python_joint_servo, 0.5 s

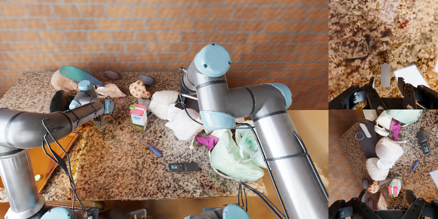R joints 100 -112 93 -103 -89 -59, 407 -134 527, 52 12 -85, -81 37 -45, 87. L joints 80 -60 96 -126 -90 -94, 643 375 50, 0 0 -100, -100 9 0, 56. Camera -75 -48 998, 64 -2 -77, -2 -100 2
right.servo_j([1.753, -1.952, 1.624, -1.805, -1.552, -1.028])
right.gripper.move(0.087)
left.servo_j([1.404, -1.044, 1.674, -2.199, -1.573, -1.647])
left.gripper.move(0.056)

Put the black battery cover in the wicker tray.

left.servo_j([1.403, -1.017, 1.694, -2.245, -1.573, -1.648])
